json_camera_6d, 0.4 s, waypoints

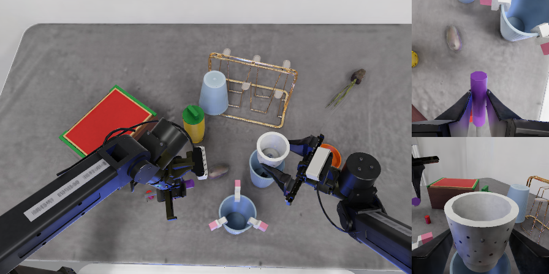R 149 40 758, -84 -38 37, 52 -77 37, 62. L -56 107 752, 30 33 90, 13 92 -38, 18. Camera 864, -3 -44 -90
{"right": {"position": [0.149, 0.040, 0.758], "rotation": [-0.148, -0.503, -0.852, 0.516, -0.774, 0.367], "gripper": 0.062}, "left": {"position": [-0.056, 0.107, 0.752], "rotation": [0.946, -0.228, -0.229, 0.130, 0.918, -0.376], "gripper": 0.018}}

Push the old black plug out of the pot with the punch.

{"right": {"position": [0.150, 0.040, 0.758], "rotation": [-0.148, -0.503, -0.851, 0.516, -0.774, 0.368], "gripper": 0.021}, "left": {"position": [-0.121, 0.166, 0.808], "rotation": [0.991, 0.110, 0.078, -0.065, 0.898, -0.435], "gripper": 0.000}}
